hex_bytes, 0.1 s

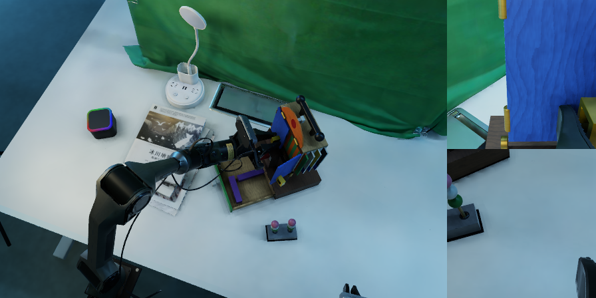R 292 858 34, 21 60 77, 97 0 -26, 12. L 141 865 427, 93 19 30, 31 0 -95, 24. Camera 1020, 0 91 42, 100 0 0

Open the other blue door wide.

800800800800800800E2E8087F07F37BC80A813D02
